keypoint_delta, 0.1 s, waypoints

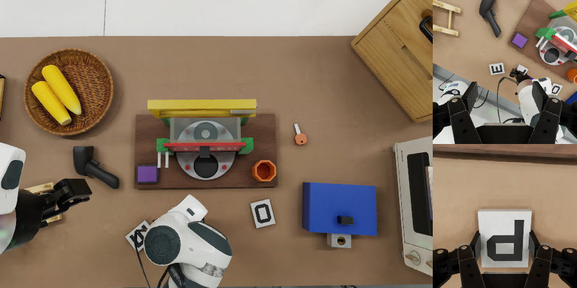R -113 868 -117, -3 100 0, 100 3 6, 60. L -258 468 -46, 0 100 0, 85 0 53, 77. Camera 870, -1 99 13, 100 1 0

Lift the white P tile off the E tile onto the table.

R501499499482500499516501502 L499500501506499500498500496
